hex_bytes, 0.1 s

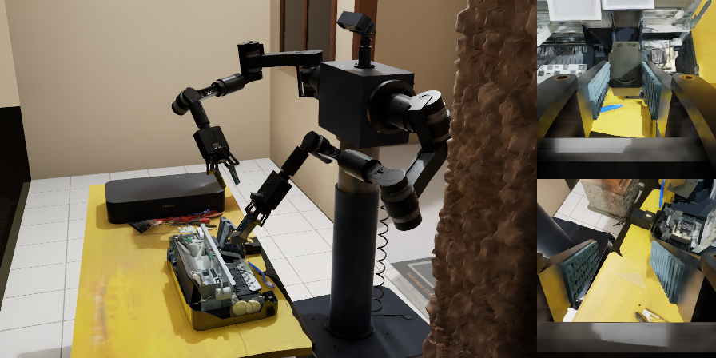R -132 690 1851, 41 77 -49, -77 0 -64, 49. L -78 763 1623, -59 78 -19, -30 1 95, 30. Camera 873, 0 34 94, 100 0 0

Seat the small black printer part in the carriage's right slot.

80080080080080080069A8117FB80B7F781F806B51
